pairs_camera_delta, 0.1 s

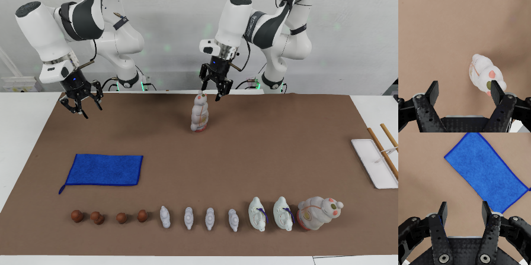R -385 -76 812, 17 72 68, -70 57 -43, 54. L 45 -151 896, -23 72 65, -67 -61 43, 77. Camera 875, 2 -60 -80

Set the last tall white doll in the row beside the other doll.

R: position x=+0 y=+0 z=+0 rotation rx=-0.1 ry=+0.0 rz=+0.0 grip=+1 | L: position x=-6 y=-23 z=+27 rotation rx=-0.2 ry=+1.4 rz=+2.8 grip=-1
